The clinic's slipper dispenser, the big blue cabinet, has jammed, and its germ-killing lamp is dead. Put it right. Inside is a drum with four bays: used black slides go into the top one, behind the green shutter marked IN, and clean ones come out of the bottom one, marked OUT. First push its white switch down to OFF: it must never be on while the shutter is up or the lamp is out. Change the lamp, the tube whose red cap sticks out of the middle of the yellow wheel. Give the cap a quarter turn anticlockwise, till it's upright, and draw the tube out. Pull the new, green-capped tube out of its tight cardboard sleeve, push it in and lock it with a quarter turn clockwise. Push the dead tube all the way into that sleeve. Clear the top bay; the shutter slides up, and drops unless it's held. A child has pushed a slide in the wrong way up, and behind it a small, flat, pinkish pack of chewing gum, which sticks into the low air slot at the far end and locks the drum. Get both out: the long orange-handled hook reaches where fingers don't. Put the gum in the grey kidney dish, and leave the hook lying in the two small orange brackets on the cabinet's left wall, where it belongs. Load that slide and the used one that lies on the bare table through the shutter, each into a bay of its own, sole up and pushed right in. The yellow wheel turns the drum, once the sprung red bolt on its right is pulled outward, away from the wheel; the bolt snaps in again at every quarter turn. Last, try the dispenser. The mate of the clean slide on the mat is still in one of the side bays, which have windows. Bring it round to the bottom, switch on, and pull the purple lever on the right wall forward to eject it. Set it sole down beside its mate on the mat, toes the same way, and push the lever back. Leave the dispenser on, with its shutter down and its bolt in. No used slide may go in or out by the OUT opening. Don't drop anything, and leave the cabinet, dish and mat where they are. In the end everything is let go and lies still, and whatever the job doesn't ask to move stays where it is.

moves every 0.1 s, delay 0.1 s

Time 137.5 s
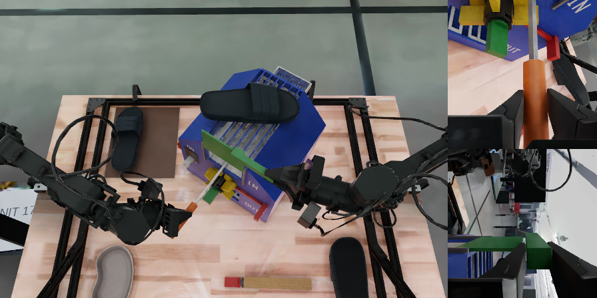C565 R518660310404500529500400500016 L476701300580557520559431459018

L499500496
L499499496
L498500496
L498499496
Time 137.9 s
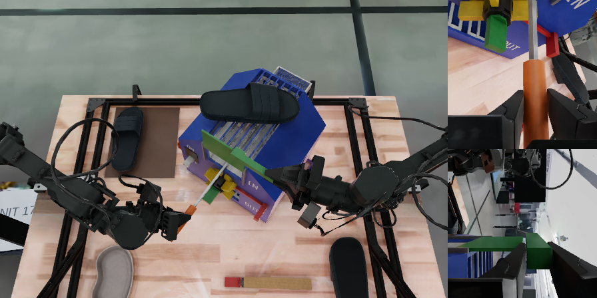C565 R518660310404500529500400500016 L476701299580557520559431459018

L498500495
L499499495500499500490
L499499496
L499500496
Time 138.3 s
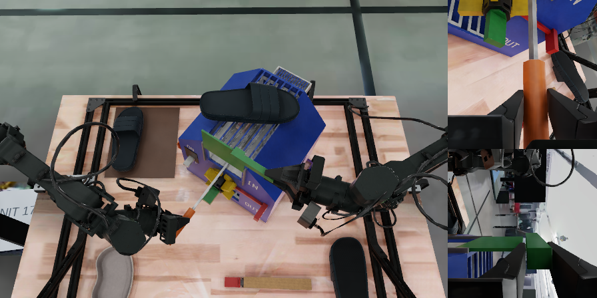C565 R518660310404500529500400500016 L475701297580557520560431459018

L499499496
L499500496
L499500497
L499499496
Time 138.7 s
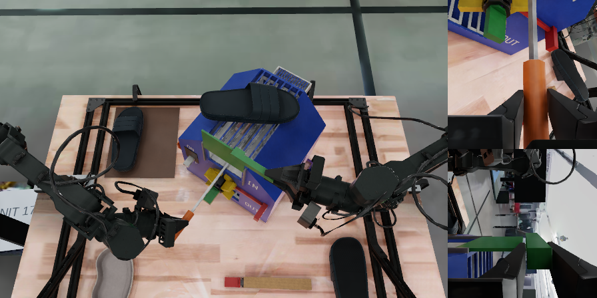C565 R518660310404500529500400500016 L475701296580557520560431459018

L499499496
L498499495499500500490
L498499495
L499499496
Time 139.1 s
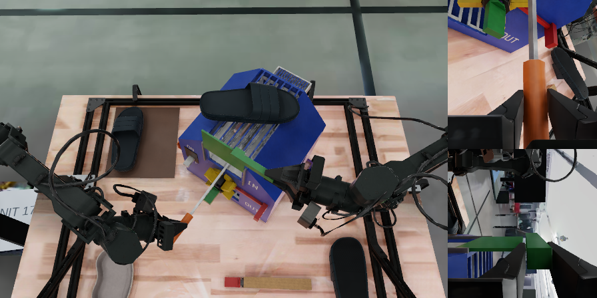C565 R518660310404500529500400500016 L474701294580557520560431460018

L499500496
L499500495
L499500495
L499499495
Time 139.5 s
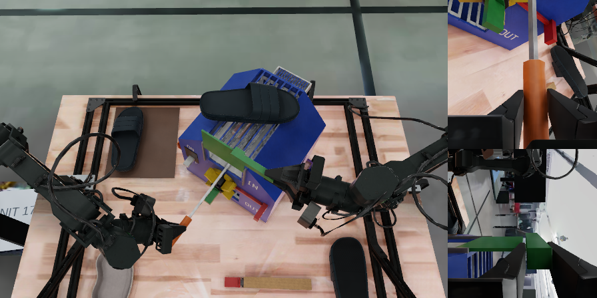C565 R518660310404500529500400500016 L473701292580557520560431459018

L499499496500499500490
L499500496
L498499496
L498499496
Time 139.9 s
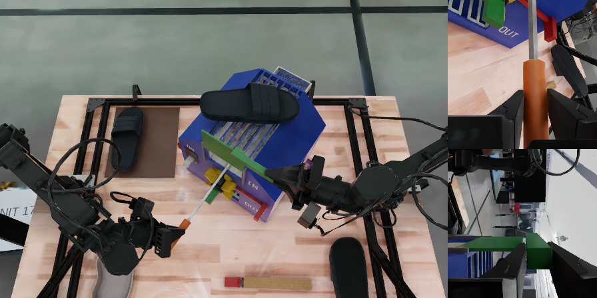C565 R518660310404500529500400500016 L473701290579557521560431460018

L499500496
L499500496
L499499495
L499499496
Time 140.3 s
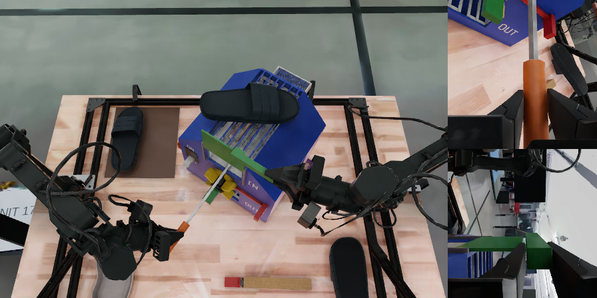C565 R518660310404500529500400500016 L472701289579557521560431460018

L499500495499499500490
L499500496
L498499496
L499499495
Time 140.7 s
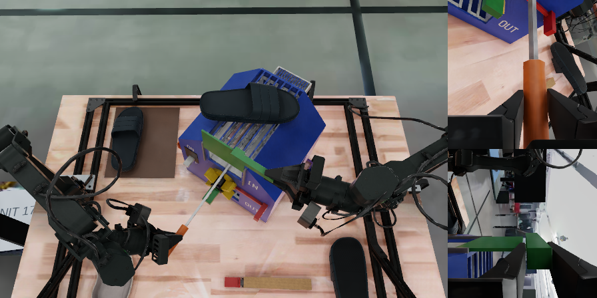C565 R518660310404500529500400500016 L471701287579557521561431461018

L499499495
L499499496
L498499496
L498499495
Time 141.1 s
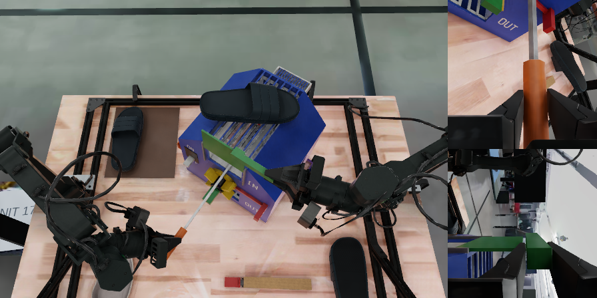C565 R518660310404500529500400500016 L471701285579557521561431461018

L498500495
L499500496
L498499496
L498498496
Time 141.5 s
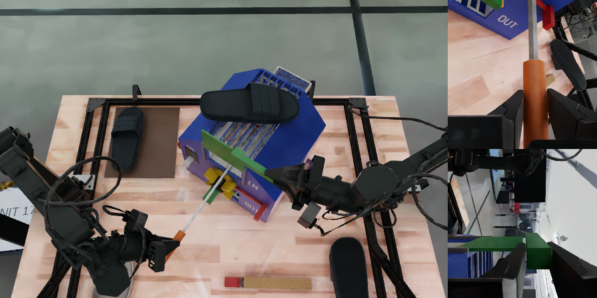C565 R518660310404500529500400500016 L470701284579557521561431461018

L498500496
L498500496
L498500495
L499500496
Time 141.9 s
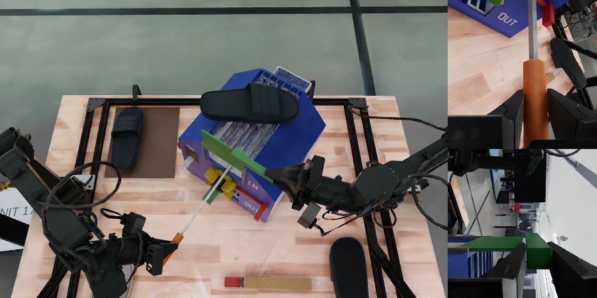C565 R518660310404500529500400500016 L469701282579557521561431461018

L499500496
L498500496
L498499496
L498500496
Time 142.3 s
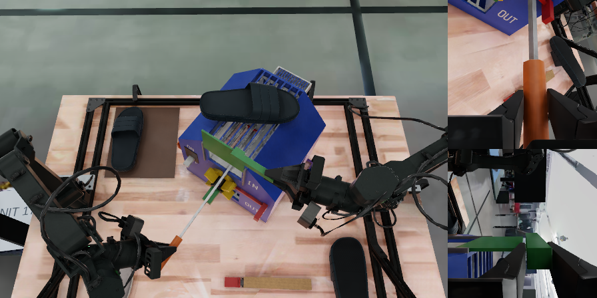C565 R518660310404500529500400500016 L468701280579557521561431460018

L498500495499500501490
L498499495
L498499496
L499500496
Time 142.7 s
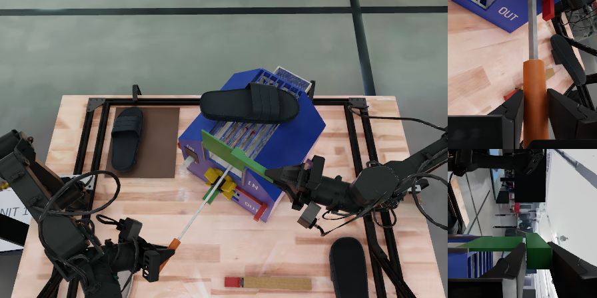C565 R518660310404500529500400500016 L467701279579558521561431461018

L499500496
L498499495
L498499495
L498500496
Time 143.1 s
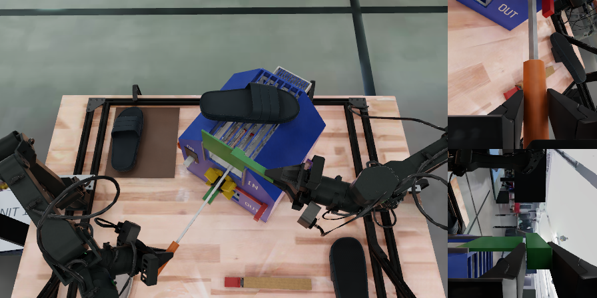C565 R518660310404500529500400500016 L467701277579558521561431461018

L498499496
L498500496
L498500496
L498500496
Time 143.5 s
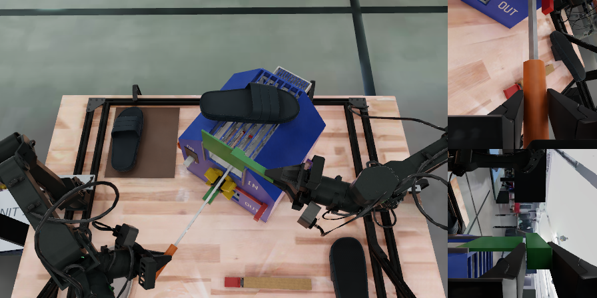C565 R518660310404500529500400500016 L466701276579558521561431461018

L498500496
L499499495
L498499496
L498499496
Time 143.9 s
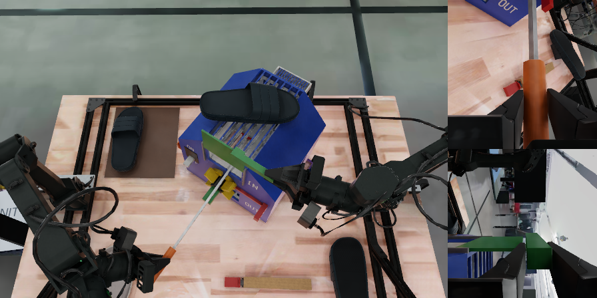C565 R518660310404500529500400500016 L465701274579558521561431461018

L498500496
L499500496
L498500496
L498499496
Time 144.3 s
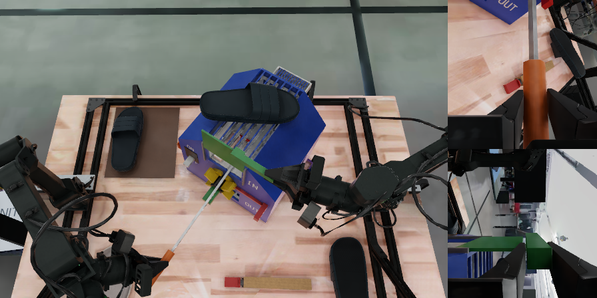C565 R518660310404500529500400500016 L464701272579558521561431461018

L498500496
L498500496
L498499495
L498499495
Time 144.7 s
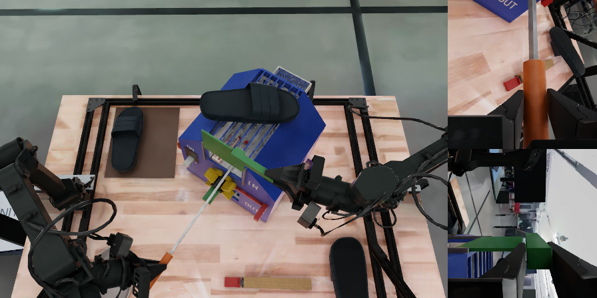C565 R518660310404500529500400500016 L463701271579558521561431461018

L498500496
L497501496
L498500496
L498499496
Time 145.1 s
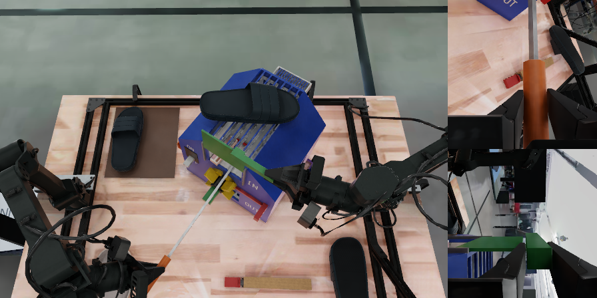C565 R518660310404500529500400500016 L462701269579558521561431461018

L499499496
L498500495
L498500496
L498499496
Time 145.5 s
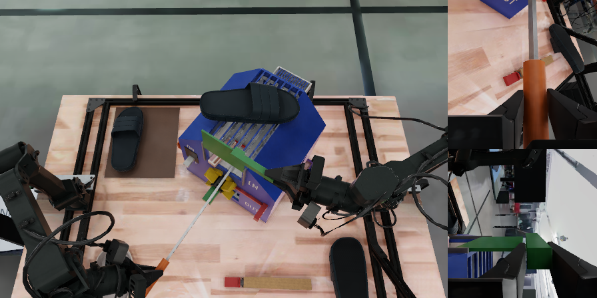C565 R518660310404500529500400500016 L462701267579558521561431461018

L498499496
L498500496
L498500496
L498500496
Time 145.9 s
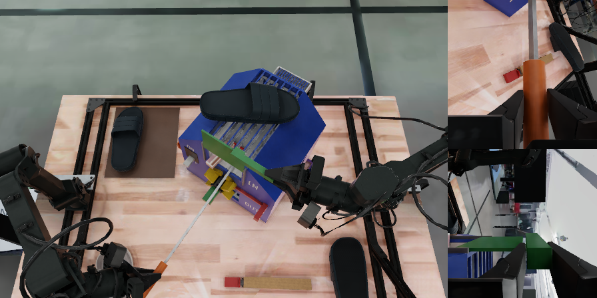C565 R518660310404500529500400500016 L461702266579558521561431461018

L499499497
hold
hold
hold
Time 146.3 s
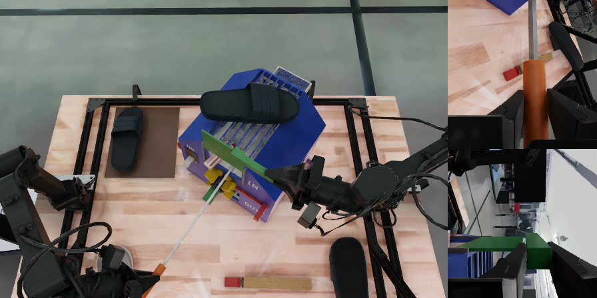C565 R518660310404500529500400500016 L460701265579558521561431461018

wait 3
L495501502
L490501505
L490500501
L492500497
L496499497
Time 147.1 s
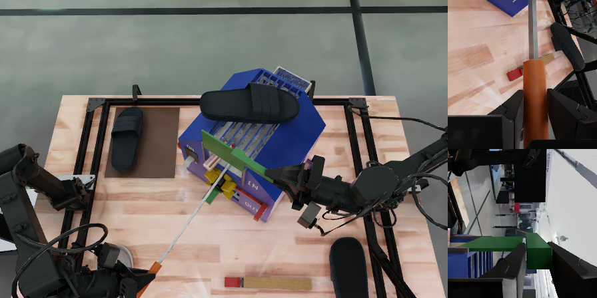C565 R518660310404500529500400500016 L457701266579558522561431461018

hold
L504496502
L507493503
L510480500500500501490
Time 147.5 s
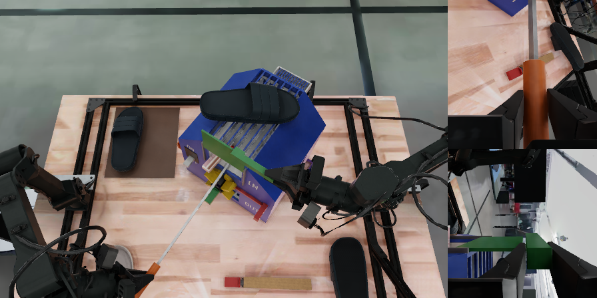C565 R518660310404500529500400500016 L458700266579558522561431461018

L510469496500500502490
L501475497499502502490
L491488500498503501490
L487495500497504500490
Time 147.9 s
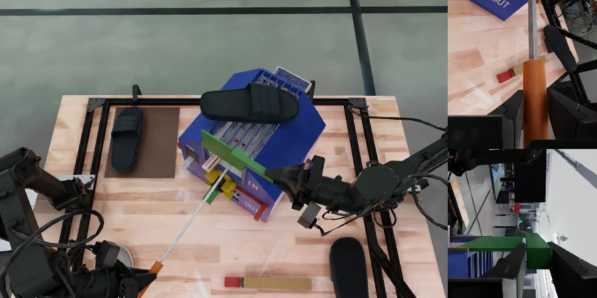C565 R518660310404500529500400500016 L459691265578560520562432461018

L486495501497504500490
L486494502498504500490
L487494502497504500490
L486494501497504500490
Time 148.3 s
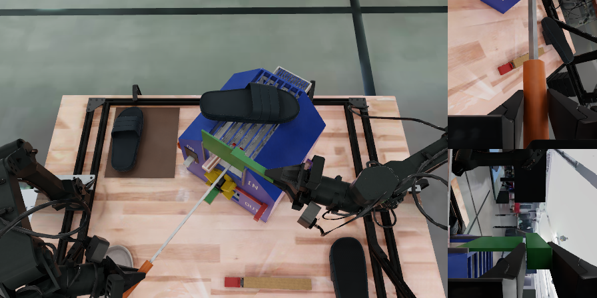C565 R518660310404500529500400500016 L454689266579560513559430460018

L489496501498503501490
L489495501498503501490
L488494502497504500490
L486493501497504500490
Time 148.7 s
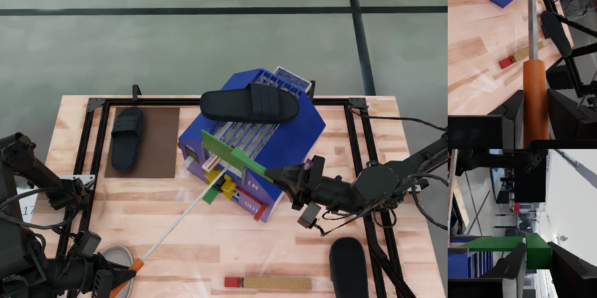C565 R518660310404500529500400500016 L449686266579560507558429460018

L486494502497504500490
L486493501497504500490
L486493501497504500490
L486494501497504500490
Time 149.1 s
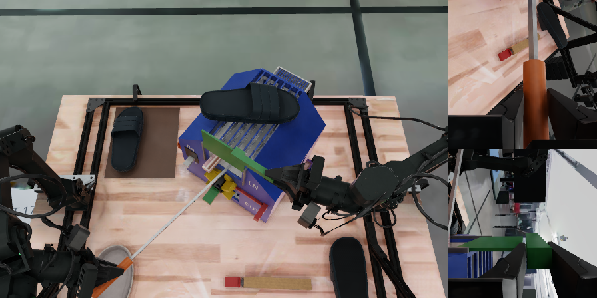C565 R518660310404500529500400500016 L443684267580561501556427459018

L489495502498503500490
L489495501498503500490
L487493501497504501490
L486493502497504501490
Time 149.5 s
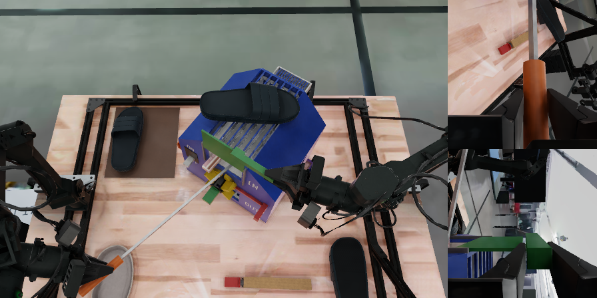C565 R518660310404500529500400500016 L439681267579561495554426459018

L486494502497504500490
L487494501497504500490
L486494501497504500490
L487493502498503500490
